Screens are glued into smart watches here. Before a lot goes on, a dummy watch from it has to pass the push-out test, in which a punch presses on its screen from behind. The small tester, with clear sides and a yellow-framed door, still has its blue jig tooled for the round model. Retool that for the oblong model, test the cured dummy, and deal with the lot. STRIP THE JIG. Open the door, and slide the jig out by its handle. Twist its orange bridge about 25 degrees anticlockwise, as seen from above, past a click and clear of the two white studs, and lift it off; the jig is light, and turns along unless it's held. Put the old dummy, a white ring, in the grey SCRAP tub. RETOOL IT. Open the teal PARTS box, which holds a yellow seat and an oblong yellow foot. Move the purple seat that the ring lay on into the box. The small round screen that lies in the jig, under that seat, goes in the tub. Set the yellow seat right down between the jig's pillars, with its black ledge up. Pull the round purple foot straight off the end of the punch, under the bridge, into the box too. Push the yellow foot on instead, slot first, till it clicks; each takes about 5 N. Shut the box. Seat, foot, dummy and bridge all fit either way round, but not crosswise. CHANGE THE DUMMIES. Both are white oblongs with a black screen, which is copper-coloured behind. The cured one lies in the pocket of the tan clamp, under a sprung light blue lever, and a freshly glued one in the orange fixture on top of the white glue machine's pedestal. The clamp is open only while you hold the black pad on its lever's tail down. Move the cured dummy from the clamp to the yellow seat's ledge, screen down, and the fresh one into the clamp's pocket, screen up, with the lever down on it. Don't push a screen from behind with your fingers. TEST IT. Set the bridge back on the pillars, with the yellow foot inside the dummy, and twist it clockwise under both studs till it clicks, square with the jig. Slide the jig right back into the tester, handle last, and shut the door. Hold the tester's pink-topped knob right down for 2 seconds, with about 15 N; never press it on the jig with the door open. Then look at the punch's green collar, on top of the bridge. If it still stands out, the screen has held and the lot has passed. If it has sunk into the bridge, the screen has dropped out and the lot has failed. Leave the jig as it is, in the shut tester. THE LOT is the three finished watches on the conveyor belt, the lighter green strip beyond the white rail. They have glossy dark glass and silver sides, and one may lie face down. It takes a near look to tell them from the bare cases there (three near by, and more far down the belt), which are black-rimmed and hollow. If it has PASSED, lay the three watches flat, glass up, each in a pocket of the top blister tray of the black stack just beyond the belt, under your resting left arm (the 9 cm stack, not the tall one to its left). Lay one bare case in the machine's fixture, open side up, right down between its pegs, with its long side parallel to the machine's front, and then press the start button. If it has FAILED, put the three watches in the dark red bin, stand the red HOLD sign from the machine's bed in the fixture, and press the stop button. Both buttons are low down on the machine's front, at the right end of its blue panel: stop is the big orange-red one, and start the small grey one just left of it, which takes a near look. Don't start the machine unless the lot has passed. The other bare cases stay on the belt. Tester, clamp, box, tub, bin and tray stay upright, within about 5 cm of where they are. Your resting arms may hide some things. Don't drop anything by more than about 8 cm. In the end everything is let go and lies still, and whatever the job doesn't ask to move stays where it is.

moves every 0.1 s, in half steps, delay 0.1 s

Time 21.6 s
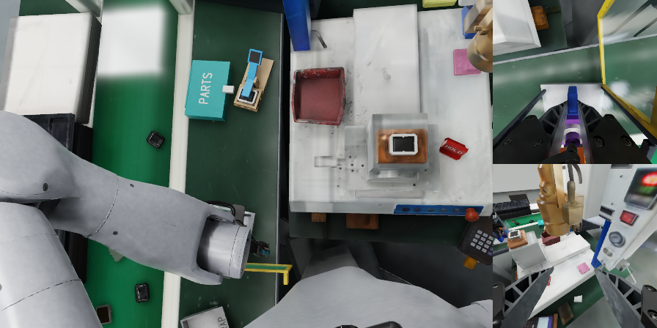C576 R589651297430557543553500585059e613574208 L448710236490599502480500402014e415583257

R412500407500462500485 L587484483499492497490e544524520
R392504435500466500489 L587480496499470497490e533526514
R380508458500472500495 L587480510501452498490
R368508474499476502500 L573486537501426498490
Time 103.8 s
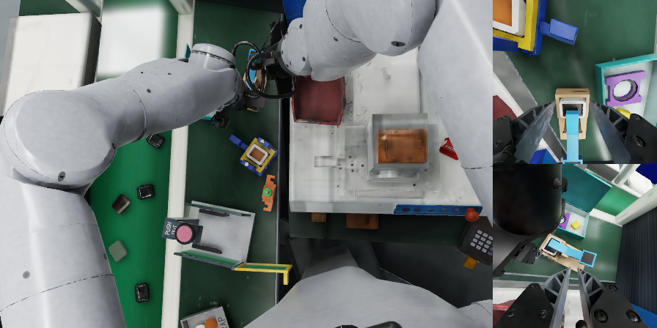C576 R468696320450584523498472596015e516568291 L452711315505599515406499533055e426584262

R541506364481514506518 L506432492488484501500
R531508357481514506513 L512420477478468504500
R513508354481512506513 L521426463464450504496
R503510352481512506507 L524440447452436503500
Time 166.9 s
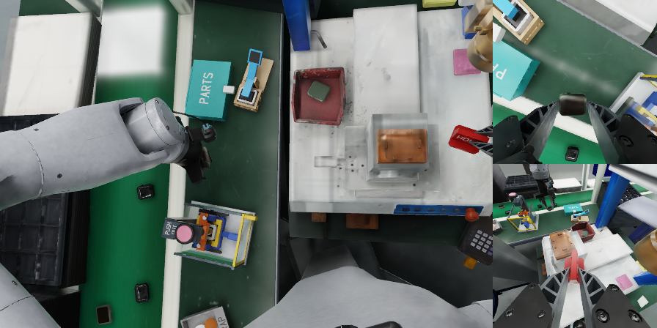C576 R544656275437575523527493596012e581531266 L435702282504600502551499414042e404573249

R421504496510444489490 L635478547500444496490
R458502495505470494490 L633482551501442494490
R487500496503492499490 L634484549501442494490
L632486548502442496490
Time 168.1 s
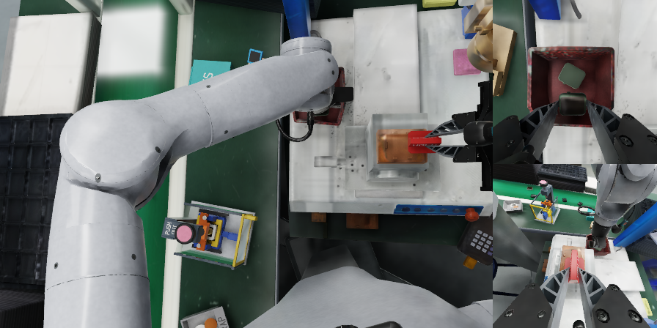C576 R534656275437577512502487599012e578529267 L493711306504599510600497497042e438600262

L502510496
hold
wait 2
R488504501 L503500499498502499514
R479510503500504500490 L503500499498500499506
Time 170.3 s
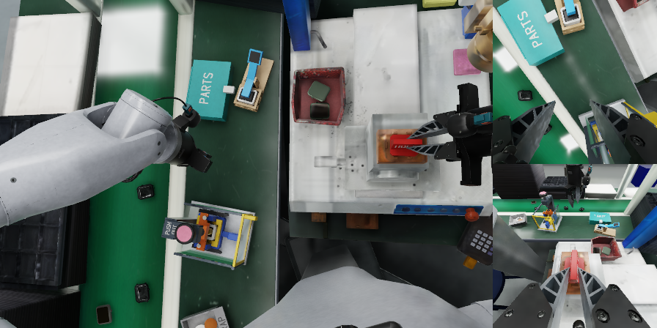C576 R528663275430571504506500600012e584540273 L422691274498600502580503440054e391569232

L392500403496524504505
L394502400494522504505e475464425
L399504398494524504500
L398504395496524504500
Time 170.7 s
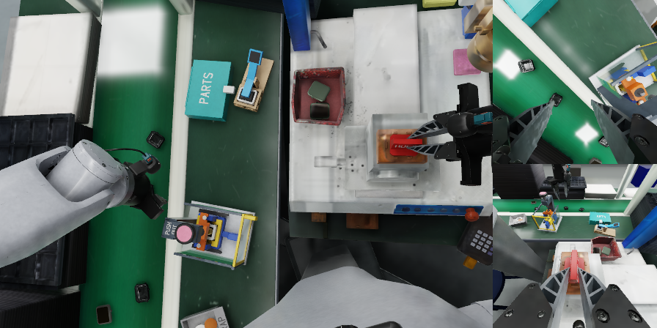C576 R528663275430571504506500600012e584540273 L403691257496600500567503426058e385563219

L404508392496522504500
L406510388496522504500
L414514385496524504500
L413516383495524506500
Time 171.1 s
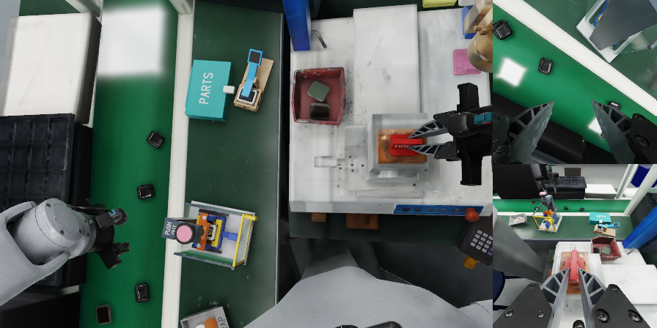C576 R528663276430571504506500600012e584540273 L384693236493600499551503414058e383558207

L420524377493524505500
L425528373493524505500
L444538367495526506500
L460548361493526505500
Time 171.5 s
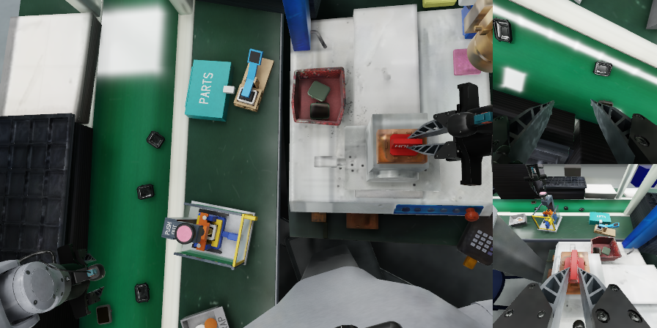C576 R528663276430571504506500600012e584540273 L368699213489599499531503405058e383557203

L480546378492520503500
L486538403494516504500
L494522445497508501500
L498508477
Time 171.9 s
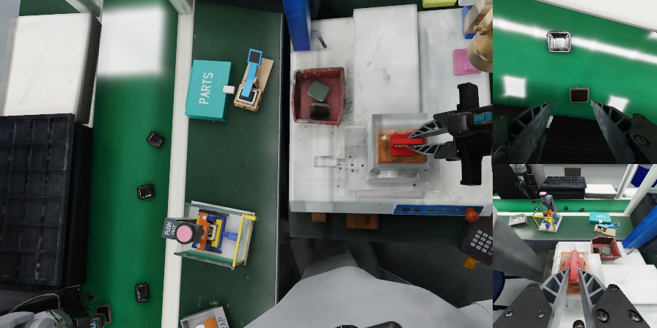C576 R528663276430571504506500600012e584540273 L364707192487599498517500401058e381565200

L496500498
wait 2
R500502500 L494522495499496502500
R500504500 L489544490
R501504498 L493550492
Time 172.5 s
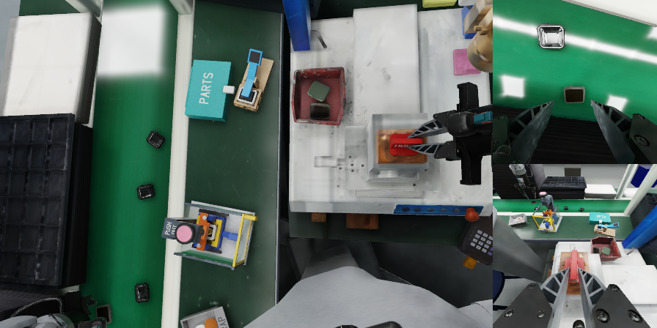C576 R528663276430571504506500600012e584540273 L363711190487599497517500401058e380569196

R501504498 L494544495
R500504500 L496528498
R501504498 L497514496
R503504499 L497504496499498502460
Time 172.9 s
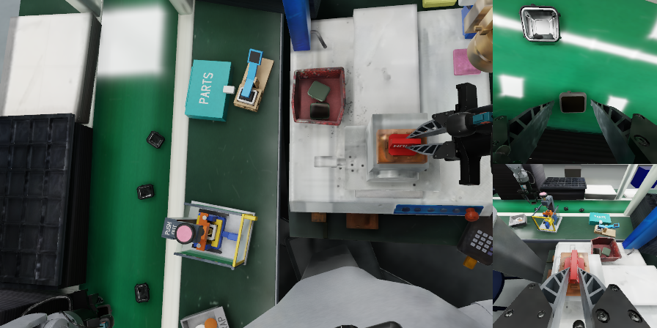C576 R528663276429571504505500600012e584540273 L362717190487599497518500402058e380575189

R503504499 L499502497499498502460
R503504499 L501500498500500500460
R504504500 L503500499500500500460
R504504500 L503500499500500500460
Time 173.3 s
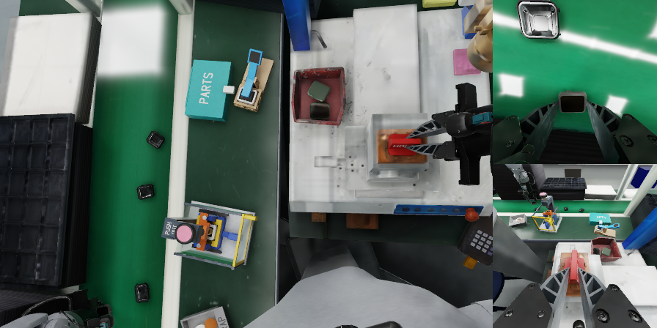C576 R528663276429570504505500600012e584541273 L362718189486599497518500402042e380576189

R503504499 L503500499500500500460
R503504499
R504504500
R504504500
R504504500
R503504499
R503504499
R504504500
R504504500
R504504500
R504504500
R504504500
R504504500
R504504500
R504504500501500498517 L501480512
R504504500501500498517 L503458521500504500490
R519486498499502497512 L502444572502518501490
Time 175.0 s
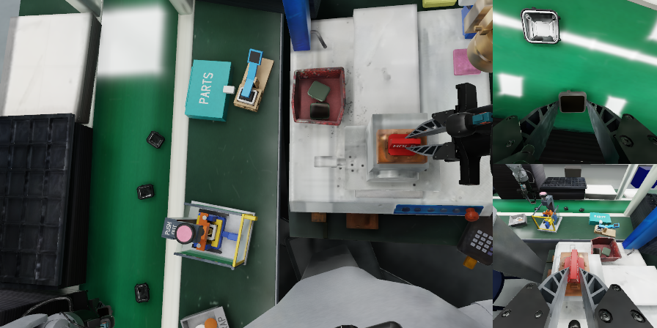C576 R528663276429571504505500600020e584540272 L363715190486599497519500402042e380573192

R529468496 L509442612504524502490
R563466496501510498500 L523446632505526503490
R591472492502520501500 L537452628504526502490
R616500487503538499500e548500453 L554462625504526500490
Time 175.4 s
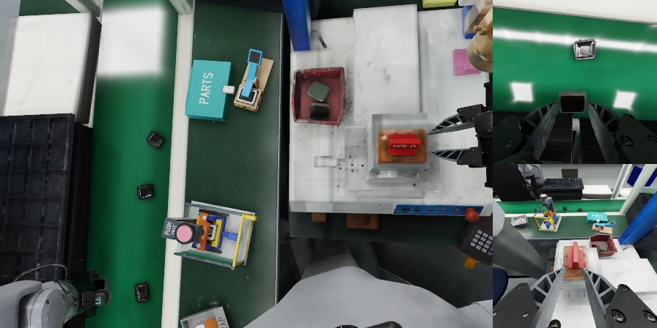C576 R540657274430570509513501599026e585537268 L368703214486599501501501400042e382562207

R631524483501552498500e570526450 L563468623506528501490
R560562470499562502490 L575474618506526501490
R494596459498566499490 L579478615504526502490
R455608437495562506485 L585482612504526502490e530492573
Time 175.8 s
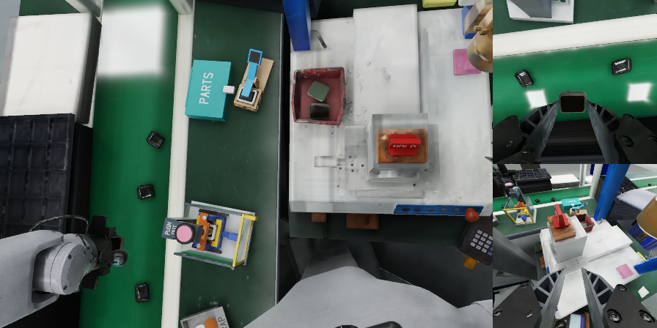C576 R556670270443573538553497585018e598548259 L383698237485599507482504402042e387557218

R460614428495560506490 L588482611504528500490e536494576
R484614420496558504487e561682441 L593486605503528499490
R505612413495554506492e537668422 L593488605504526502490
R536608411494552504500 L599490601504526500490
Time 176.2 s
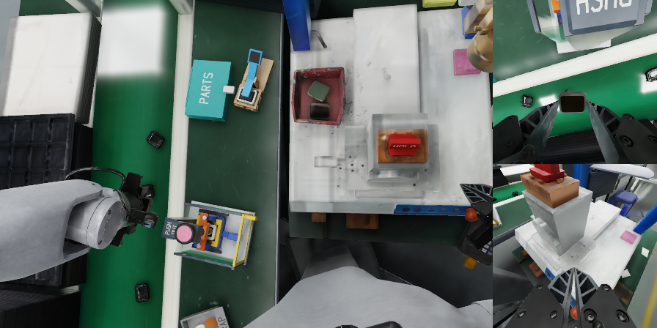C576 R555690258460573556580498560000e611576250 L399695256486598511467506406042e393557231

R550602413495550502500 L602492600504526500490
R551578429496538500500e501574409 L600494599505526503490
R546560440496530500500e500544415 L603496598506526501490
R537530458496518498500 L606496596504526500490
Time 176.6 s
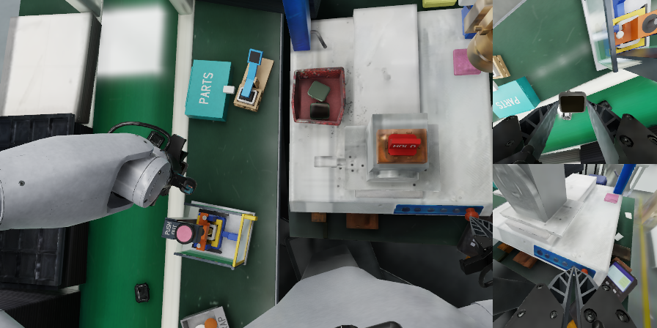C576 R566709244480574565596500530000e613597234 L422693278489598516448508415042e405559246

R509510478 L607496594504526500490
L614498590504526500490
L614502586504526500490e585518554
L618504581506526501490
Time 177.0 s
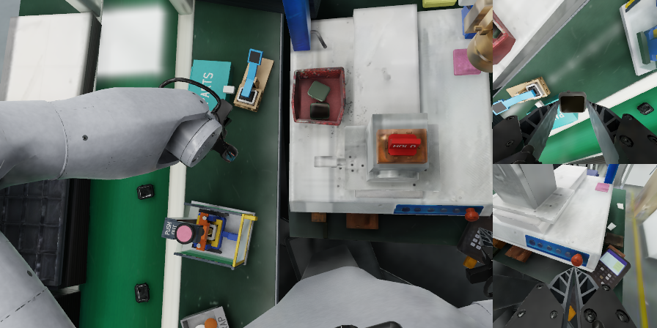C576 R568710241482575564596500528000e613598230 L444693295492598520433509426042e420563258

L621504576505526503490
L628506566504526500490
L631508561504526500490
Re502496487 L632514544504526500490
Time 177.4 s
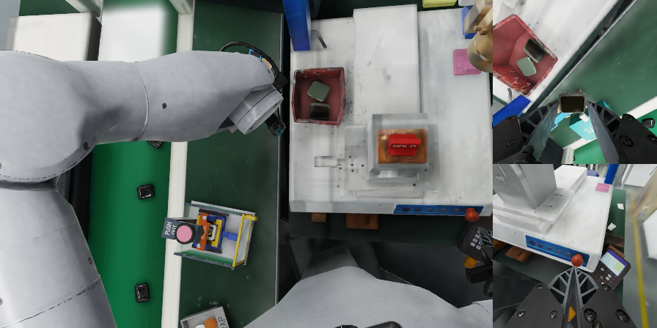C576 R568710241482575564596500528000e613598230 L466694307494597523422510438042e435567265

Re502496487 L636518532504524500490
R503500495 L610540517504520500490
L584556511504516500490
L539560502500506500490
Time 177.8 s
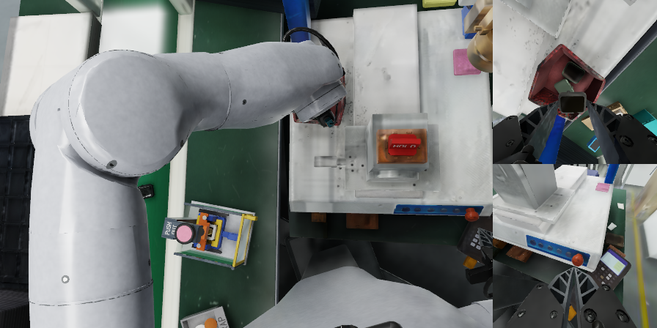C576 R568710241481575564596500528000e613598229 L491702312498596526412511453042e451578267

L514552503e500564496
L499530506e487542496
L502510501
L501498507
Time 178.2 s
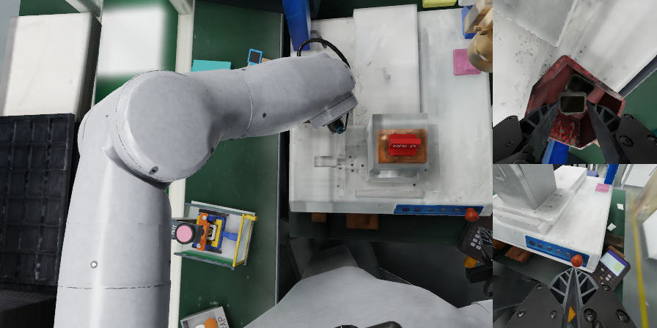C576 R568710241482574564596500528000e613598228 L493709312498597525412511454042e453587267

L498498508
L498498508
L497498505
L498498504
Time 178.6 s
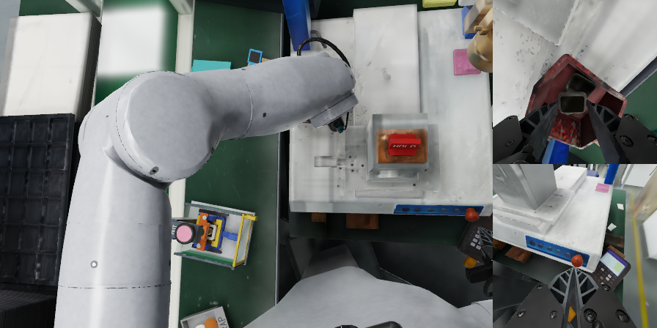C576 R568710241482574564596500528000e613598228 L493709312498597526412511453042e453587267

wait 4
R500526518 L500498500500500500514
R502550537 L500498500500500500506
R504534536 L500478500
R503512521 L501458498e474474503
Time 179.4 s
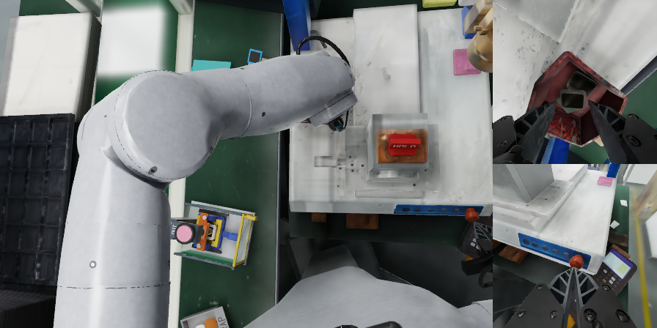C576 R567716245481575564596500528000e612601228 L493707312498597526412511453048e451585267

R503506508 L475434510e452454503
R503504508 L452424516
R504504506 L409428530
R504502506e501498489 L385440537
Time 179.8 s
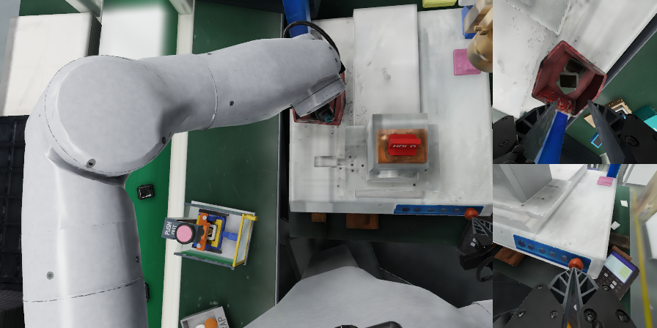C576 R567717246481575564596500528000e612601227 L486695315499597526412511453048e444577267

R504502506e502498487 L388454536
R506500505 L410462529
R506500505 L453480512
R506500505 L485494504
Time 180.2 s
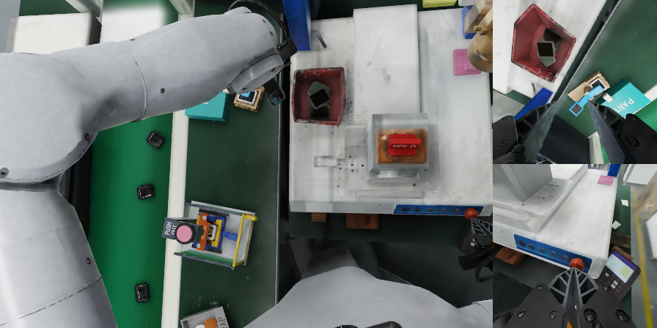C576 R567717245481575564596501528000e612601226 L465686322498596526413511453048e432568264

R506500505 L504502496
R504500504 L502502496
R504500504 L502502496
R504500504 L504502497
R504500504
R504500504
R504500504
R504500504
R504500504
R504500504
R504500504
R505486485501502498514
R507470463501502498508
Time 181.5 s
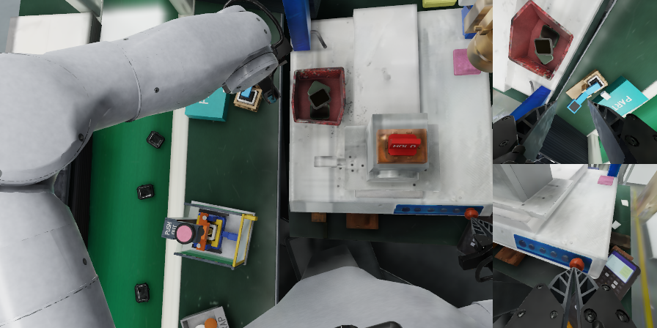C576 R567717246482574564596500528002e612601226 L466686321498597526412511453048e431567264

R506448434497498501536
R511430416497498501531
R510456440496500500519
R504490470
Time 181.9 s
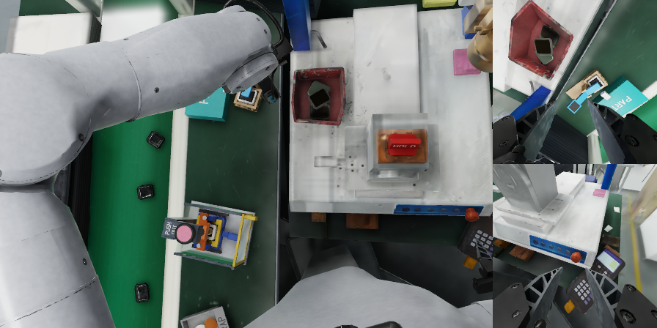C576 R570706236482573566596499528037e613596226 L466686321498597526412511453048e431567264

R499498493
R496498494
R496498494
R496500496
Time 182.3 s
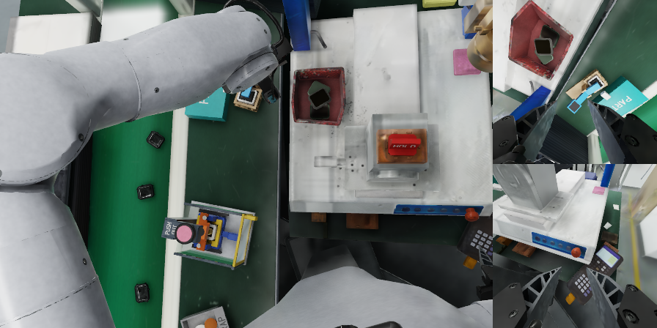C576 R570705234482574565596499527038e614595226 L466686321498597526412511453048e431567264

R497500496
hold
hold
hold
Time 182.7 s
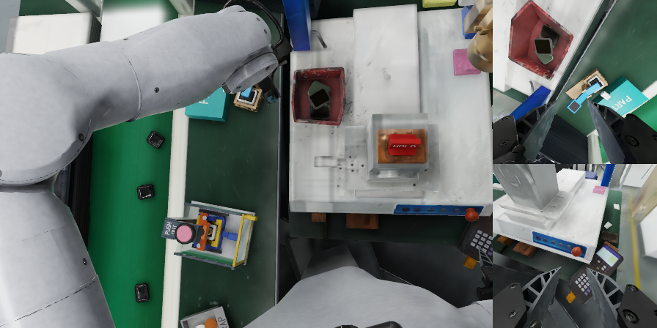C576 R570705233482574564596500527038e614595226 L466686321498597526412511453048e431567264

hold
hold
hold
hold
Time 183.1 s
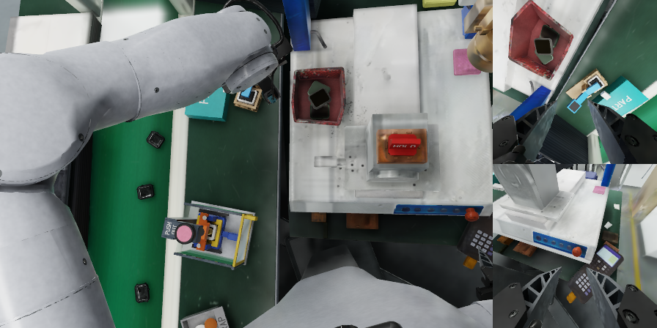C576 R570705233482574564596500527038e614595226 L466686321498597526412511453048e431567264

hold
hold
hold
hold
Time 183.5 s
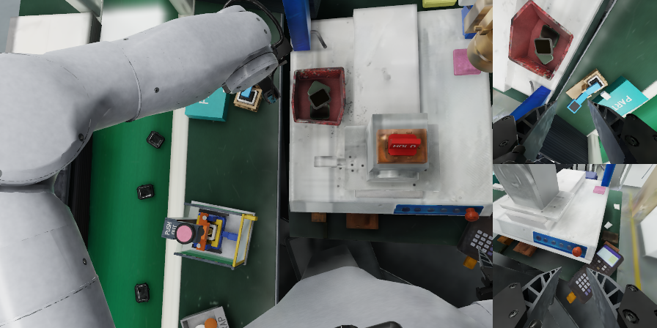C576 R570705233482574564596500527038e614595226 L466686321498597526412511453048e431567264

done
